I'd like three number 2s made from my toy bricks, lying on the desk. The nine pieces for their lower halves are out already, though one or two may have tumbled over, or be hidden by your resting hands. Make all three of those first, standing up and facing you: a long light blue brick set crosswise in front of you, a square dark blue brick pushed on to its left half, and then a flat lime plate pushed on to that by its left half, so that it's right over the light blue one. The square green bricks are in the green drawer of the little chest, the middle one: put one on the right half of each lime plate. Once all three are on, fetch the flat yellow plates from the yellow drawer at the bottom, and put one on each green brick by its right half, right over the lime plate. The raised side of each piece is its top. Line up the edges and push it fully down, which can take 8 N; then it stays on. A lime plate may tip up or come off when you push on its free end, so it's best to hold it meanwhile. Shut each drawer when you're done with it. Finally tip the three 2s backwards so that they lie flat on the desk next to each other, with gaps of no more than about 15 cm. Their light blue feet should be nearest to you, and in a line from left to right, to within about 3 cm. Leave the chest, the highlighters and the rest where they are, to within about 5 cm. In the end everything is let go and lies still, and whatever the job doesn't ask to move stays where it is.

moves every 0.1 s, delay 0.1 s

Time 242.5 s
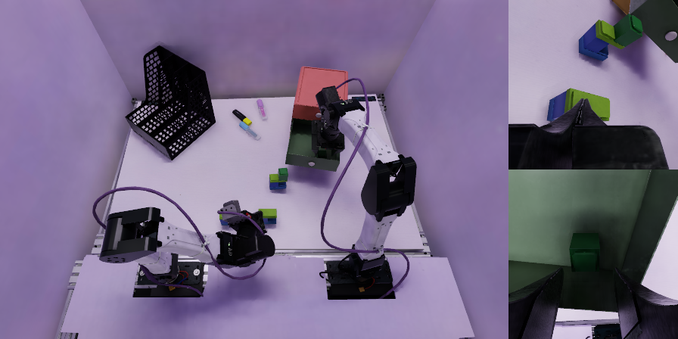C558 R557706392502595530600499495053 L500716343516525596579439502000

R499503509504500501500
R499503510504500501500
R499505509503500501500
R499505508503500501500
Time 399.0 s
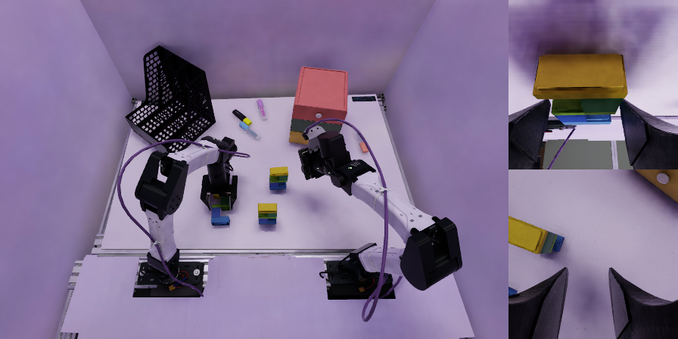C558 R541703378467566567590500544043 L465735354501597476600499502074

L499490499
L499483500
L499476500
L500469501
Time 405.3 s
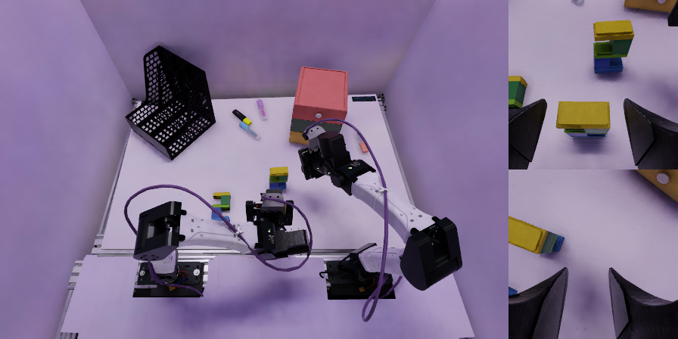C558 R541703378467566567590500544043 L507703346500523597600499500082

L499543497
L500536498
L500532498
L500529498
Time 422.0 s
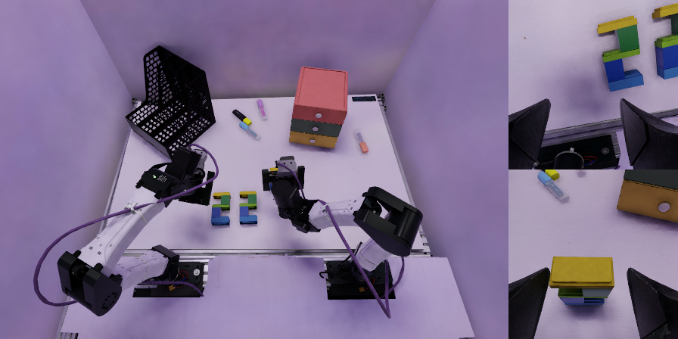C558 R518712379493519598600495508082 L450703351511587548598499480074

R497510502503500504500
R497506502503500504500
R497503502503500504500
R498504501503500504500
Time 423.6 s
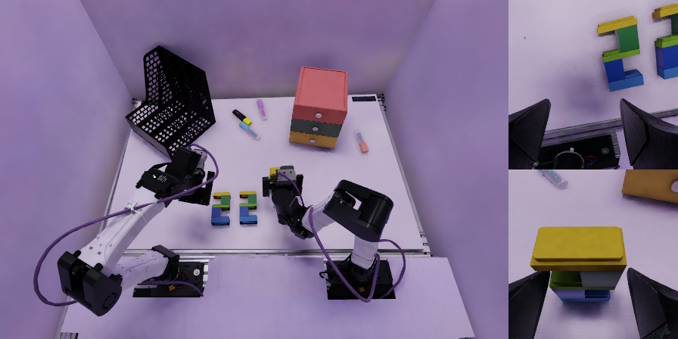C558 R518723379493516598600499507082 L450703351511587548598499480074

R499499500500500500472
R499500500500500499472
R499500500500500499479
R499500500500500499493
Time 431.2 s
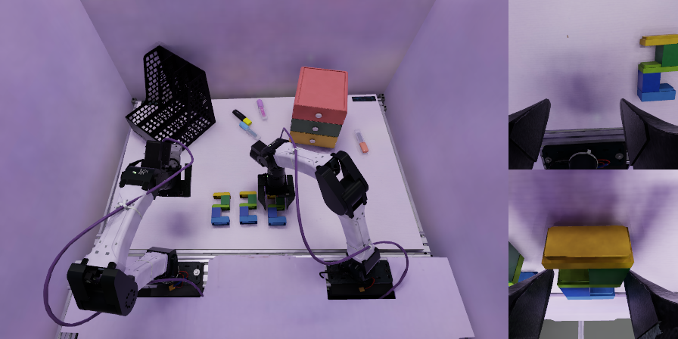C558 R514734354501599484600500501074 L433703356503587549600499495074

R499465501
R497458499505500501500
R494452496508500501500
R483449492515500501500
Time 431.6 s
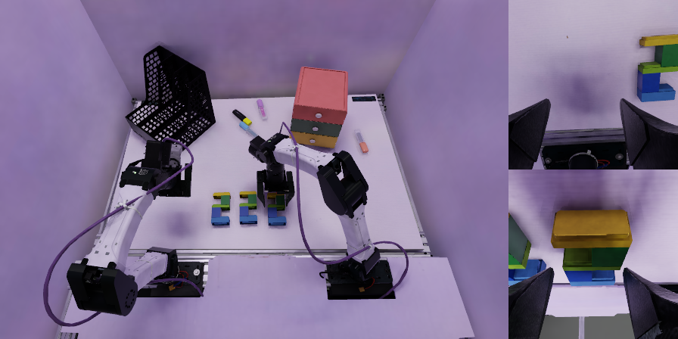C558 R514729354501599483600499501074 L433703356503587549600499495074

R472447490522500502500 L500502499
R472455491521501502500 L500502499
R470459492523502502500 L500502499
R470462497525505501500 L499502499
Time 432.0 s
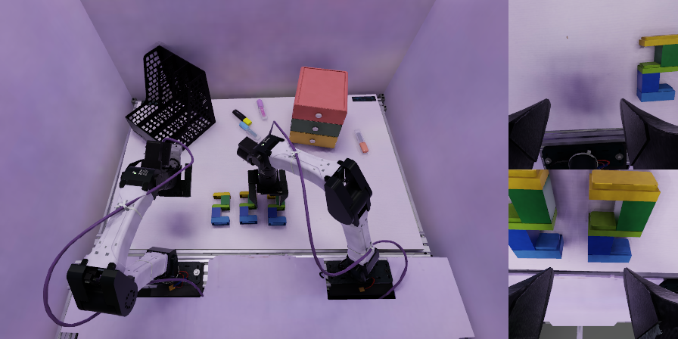C558 R506719350500600497600500506074 L433703356503587549600499495074

R476467501523506501500
R475464501523505502500
R477465500522505503500
R478464501521505504500
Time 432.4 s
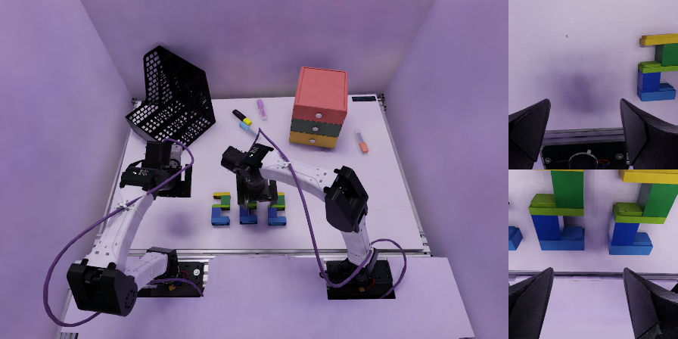C558 R498715347502599513600497507074 L433703356503587549600499495074

R483467503519505504500
R486470504517505503500
R489472504515504503500
R490474504514504503500
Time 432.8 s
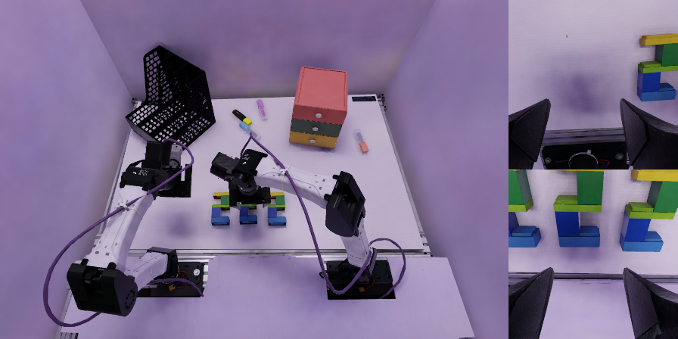C558 R492711346501597525600498505074 L433703356503587549600499495074

R492477503512504502500
R492479503512504502500
R492479503511503502500
R491482503511503502500
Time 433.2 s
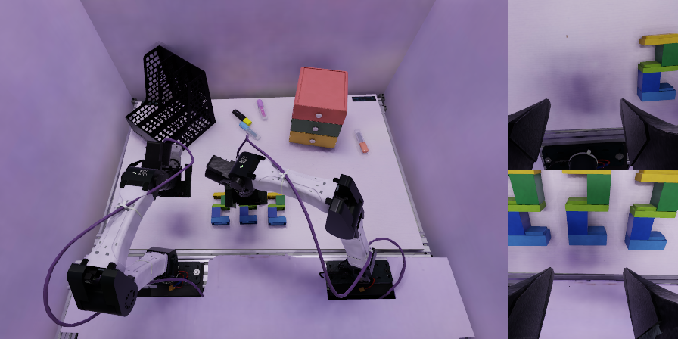C558 R490708345500595532600498505074 L433703356503587549600499495074

R494485504509503501500
R496488504508503501500
R498491505506503501500
R499492505505503501500
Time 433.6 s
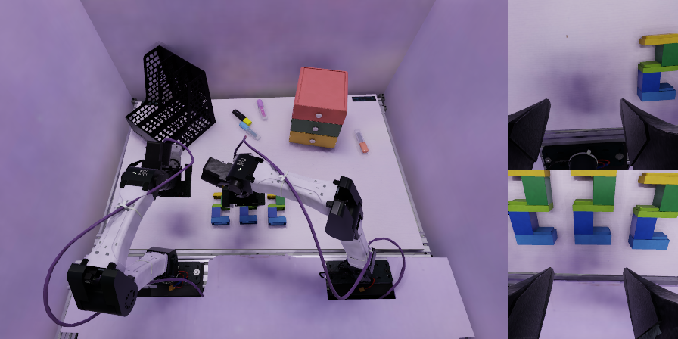C558 R488706345499593536600499504074 L433703356503587549600499495074

R499492504505503501500
R499492504505502501500
R499492504505502501500
R498493502503501501500
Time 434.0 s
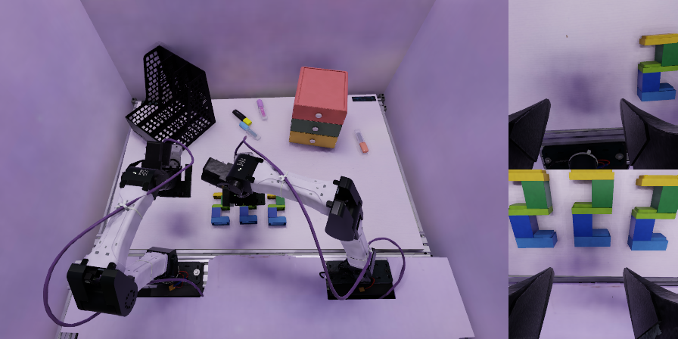C558 R488705346500592538600499503074 L433703356503587549600499495074

R499494502
R499496501
hold
hold
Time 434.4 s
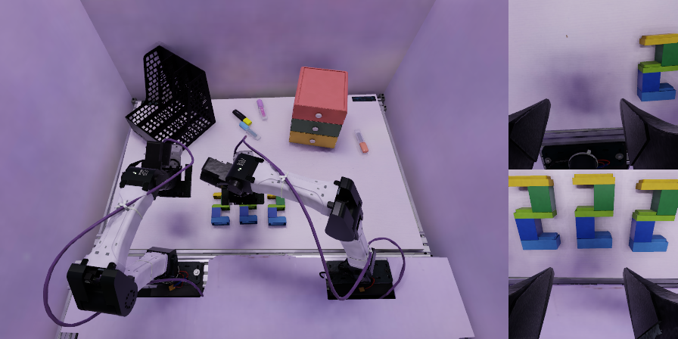C558 R488704346500591541600500502074 L433703356503587549600499495074

hold
hold
hold
hold
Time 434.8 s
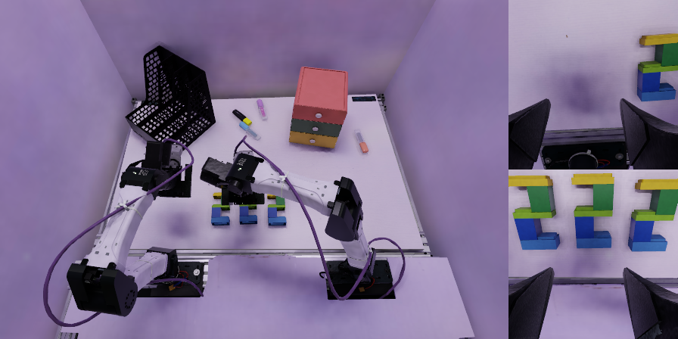C558 R488703346500591540600499502074 L433703356503587549600499495074

hold
hold
hold
hold
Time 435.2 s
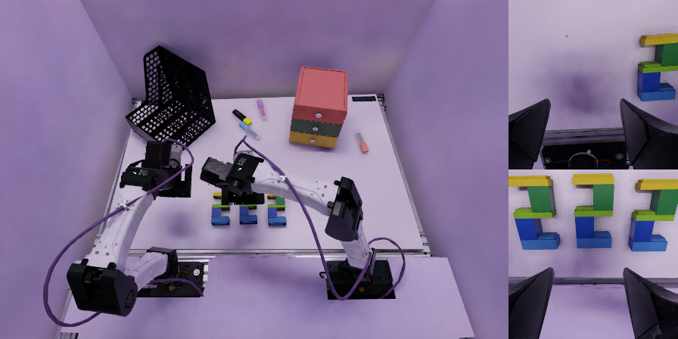C558 R488703346500591541600500502074 L433703356503587549600499495074

hold
hold
hold
hold
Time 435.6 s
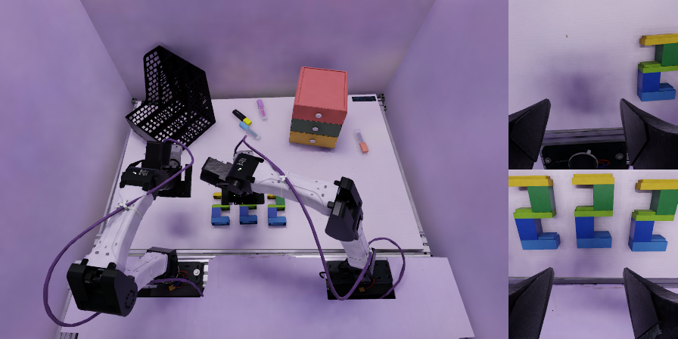C558 R488703346500591541600500502074 L433703356503587549600499495074

done
